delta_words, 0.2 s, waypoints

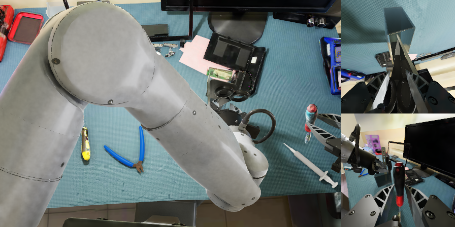R 304 617 161, -67 41 61, 67 0 74, 23. L 128 679 225, 8 68 73, -95 -17 26, 36. Camera 807, 0 96 28, 100 0 0

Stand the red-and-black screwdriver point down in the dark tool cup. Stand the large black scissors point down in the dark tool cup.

R down 1 tipaway 0 close 23 L down 1 near 1 tipleft 1 close 1
